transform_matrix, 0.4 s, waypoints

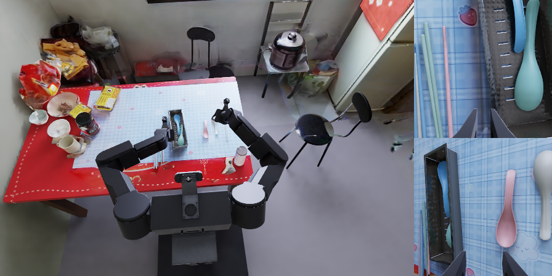R 572 -145 175, 42 52 -74, 0 -82 -57, 29. L 522 139 95, 43 -4 -90, -5 -100 3, 10. Camera -181 -47 1259, 50 -3 -87, -8 -100 -1
right matrix: 0.907 -0.002 0.421 0.572 -0.243 -0.821 0.517 -0.145 0.345 -0.571 -0.745 0.175; gripper: 0.029
left matrix: 0.903 -0.045 0.427 0.522 -0.029 -0.999 -0.045 0.139 0.429 0.028 -0.903 0.095; gripper: 0.010

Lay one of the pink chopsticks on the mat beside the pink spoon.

right matrix: 0.906 -0.002 0.423 0.572 -0.243 -0.822 0.515 -0.148 0.346 -0.569 -0.746 0.175; gripper: 0.028
left matrix: 0.906 -0.021 0.422 0.365 -0.017 -1.000 -0.013 0.218 0.422 0.005 -0.907 0.084
